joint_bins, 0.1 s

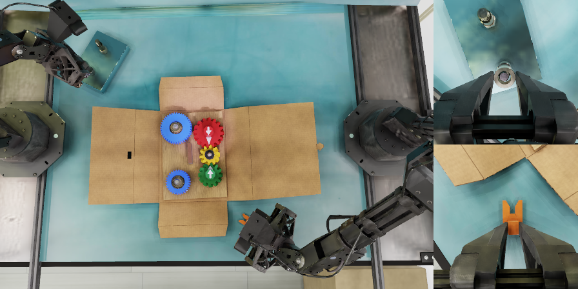R joints 47 21 22 -38 48 105, -225 -127 19, 26 39 -88, 85 -53 2, 11. L joints 52 -27 60 -4 37 10, 182 313 84, 24 -23 -94, -71 -70 -1, 24. Camera -160 -29 823, 18 0 -98, 0 -100 0

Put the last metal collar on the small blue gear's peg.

128 128 128 128 128 128 0 127 125 125 129 134 127 0
